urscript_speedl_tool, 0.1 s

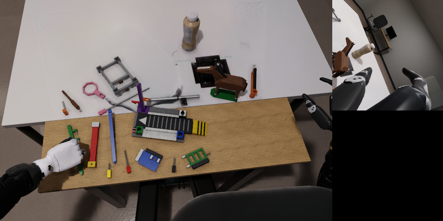R 379 555 340, -59 2 81, 36 -89 28, 51, tips -1 82 174, -2 148 179, -14 100 120, -32 100 120, -50 102 118. L -315 839 258, -19 86 47, 93 0 38, 29, tips -1 98 165, -5 144 174, 7 102 116, 26 106 115, 44 111 111. Camera 872, 0 90 45, 100 0 0

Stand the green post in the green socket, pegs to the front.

speedl(in_tool([0.000, 0.000, 0.000, 0.00, 0.00, 0.00]), a=5) # right
rq_move(127) # right
set_thumb([0.000, 0.000, 0.000]) # right
set_index([0.000, 0.000, 0.000]) # right
set_middle([0.000, 0.000, 0.000]) # right
set_ring([0.000, 0.000, 0.000]) # right
set_little([0.000, 0.000, 0.000]) # right
speedl(in_tool([0.013, -0.008, 0.021, 0.00, 0.00, 0.00]), a=5) # left
rq_move(180) # left
set_thumb([0.000, 0.000, 0.000]) # left
set_index([0.000, 0.000, 0.000]) # left
set_middle([0.000, 0.000, 0.000]) # left
set_ring([0.000, 0.000, 0.000]) # left
set_little([0.000, 0.000, 0.000]) # left
